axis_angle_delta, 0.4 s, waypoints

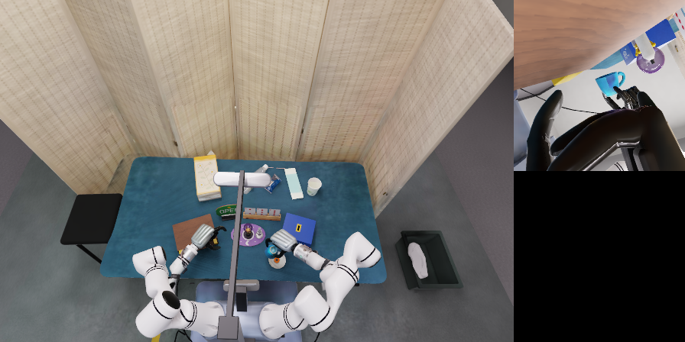R 302 -129 116, -37 56 -74, 76 64 11, 50, tips -26 96 121, -41 136 140, -43 79 93, -54 79 74, -68 84 61. L 362 112 109, -13 -91 -40, 84 -31 44, 76, tips 37 77 132, 52 145 138, 49 78 87, 63 78 74, 72 83 55. Camera -123 -33 1402, 56 -2 -83, 0 -100 2

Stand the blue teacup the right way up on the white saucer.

right position: 4.0 8.0 8.4; rotation: 0.86 -0.51 0.08 27.5; gripper: 3.7; index: 0.0 0.0 0.0; middle: 0.0 0.0 0.0; ring: 0.0 0.0 0.0
left position: 0.8 0.1 3.0; rotation: -0.71 0.70 -0.06 26.8; gripper: 8.3; index: 0.0 0.1 0.0
